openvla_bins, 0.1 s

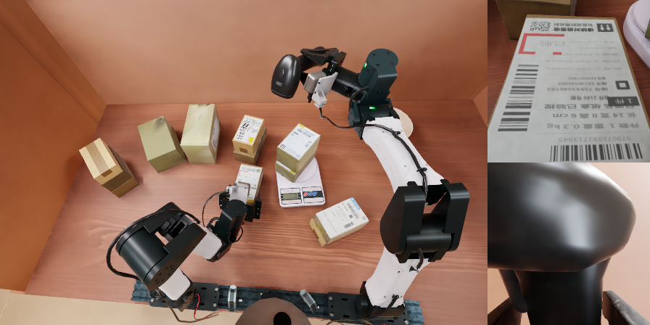R 148 -252 626, -80 -52 30, 13 -64 -75, 55. L 5 108 845, 28 -51 81, 96 18 -21, 91. Camera 822, -9 -49 -86

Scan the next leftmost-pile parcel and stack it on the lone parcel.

128 128 128 128 128 128 43 125 121 114 127 128 128 255
